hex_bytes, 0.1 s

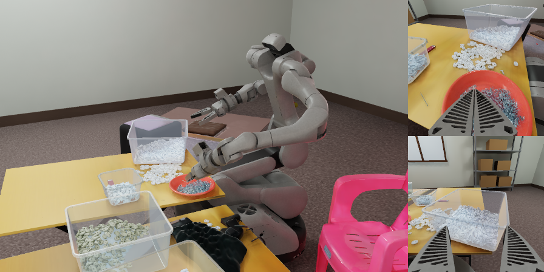R -40 659 2056, -87 38 -32, -34 1 94, 119. L -69 765 1557, -49 65 59, 77 0 64, 0. Camera 822, 0 34 94, 100 0 0

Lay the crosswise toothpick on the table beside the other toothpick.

8008008008008008000218137F77FD81480D7FBFFF
